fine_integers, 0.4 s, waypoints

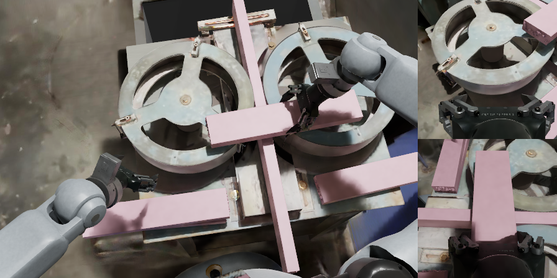R 428 -298 174, 4 47 -88, 99 -16 -4, 83. L 430 99 169, 38 -41 -83, -74 -67 -1, 102. Camera 98 28 1255, 30 -10 -95, -33 -94 0
42799,-29805,17363,-21017,-17751,-4830,8305,42960,9917,16934,25587,-11337,7931,10180

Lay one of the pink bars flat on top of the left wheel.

52927,-18136,17309,-20829,-17933,-4895,4223,38069,10542,16912,21496,-16675,6312,10180
